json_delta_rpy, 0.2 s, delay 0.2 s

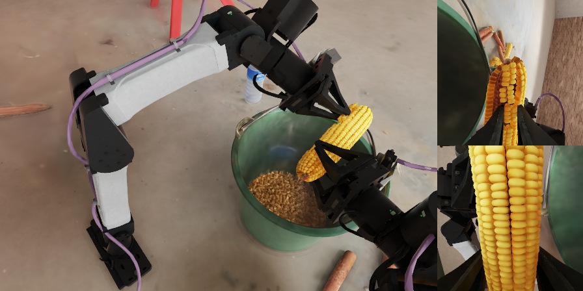R 330 108 357, 16 99 -2, -1 -2 -100, 46. L 422 141 378, 39 -80 -45, 17 -42 89, 13. Camera 35 6 725, 40 48 -79, 77 -63 1

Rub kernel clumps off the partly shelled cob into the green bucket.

{"right": {"position": {"x": -1.2, "y": 0.6, "z": 0.3}, "rotation": {"roll": 0.2, "pitch": 0.0, "yaw": -0.6}, "grip": 0.00}, "left": {"position": {"x": -11.2, "y": -1.7, "z": -2.2}, "rotation": {"roll": -0.1, "pitch": 0.1, "yaw": -0.2}, "grip": 0.30}}
